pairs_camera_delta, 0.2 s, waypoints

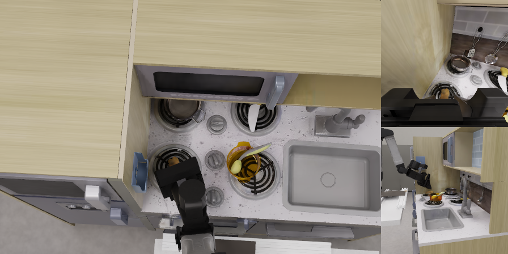R -36 104 1428, -30 -69 66, 94 -35 7, 52. Camera 1475, 0 -26 -97

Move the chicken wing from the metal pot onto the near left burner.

position x=+14 y=-11 z=-34 rotation rx=+3.0 ry=+0.5 rz=-0.1 grip=+3
